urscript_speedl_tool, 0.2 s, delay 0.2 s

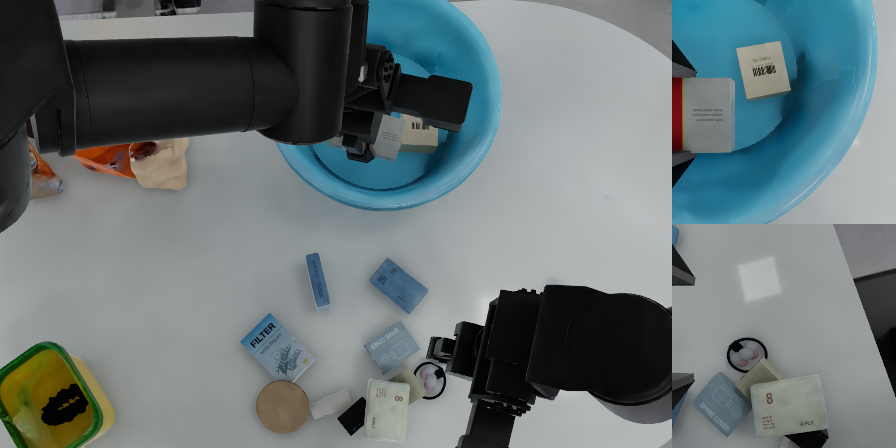R 161 737 59, 1 100 3, -96 0 28, 66. L 45 713 352, 19 97 12, -26 17 -95, 52. Camera 848, 0 95 30, 100 0 0

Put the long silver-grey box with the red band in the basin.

speedl(in_tool([0.105, 0.135, 0.046, -0.01, 0.05, -0.25]), a=5) # right
rq_move(83) # right
speedl(in_tool([-0.028, 0.002, 0.154, 0.00, -0.02, 0.01]), a=5) # left
rq_move(138) # left
